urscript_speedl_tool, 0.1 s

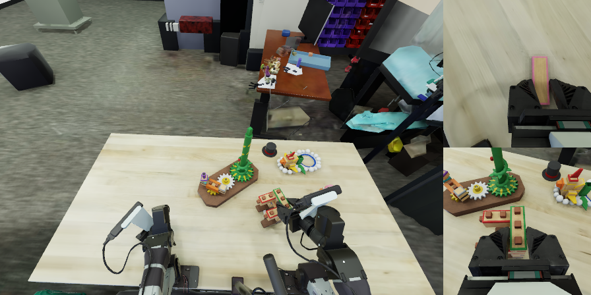R 262 699 296, -28 50 82, 94 -1 33, 31. L -306 842 240, -61 70 36, 50 0 86, 31. Camera 865, 2 78 63, 100 -2 0

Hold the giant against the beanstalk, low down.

speedl(in_tool([0.013, 0.093, -0.030, -0.51, -0.28, 0.26]), a=5) # right
rq_move(255) # right
speedl(in_tool([-0.009, 0.064, -0.091, -0.36, -0.42, -0.07]), a=5) # left
rq_move(255) # left
